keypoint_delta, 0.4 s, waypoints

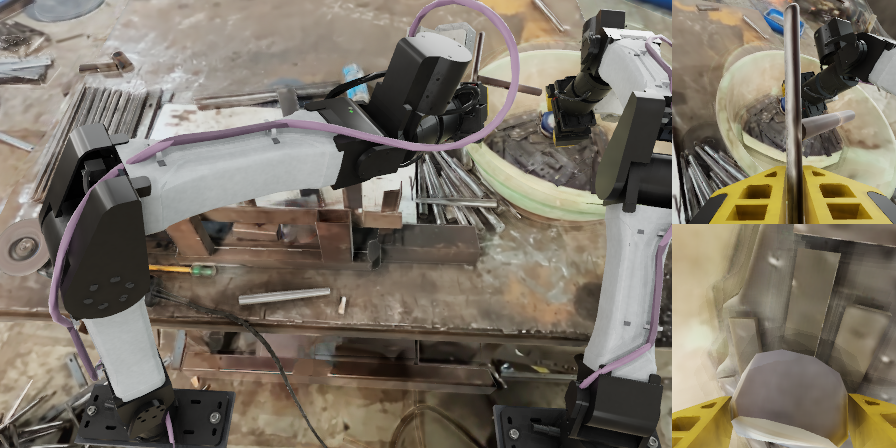R 410 658 696, 1 93 37, 6 36 -93, 58. L 162 420 493, 60 34 72, 79 -39 -47, 7. Camera 712, -3 82 58, 100 3 0

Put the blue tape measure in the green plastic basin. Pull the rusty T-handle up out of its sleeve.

R500490500503502490501493523 L500500500495503503506497496
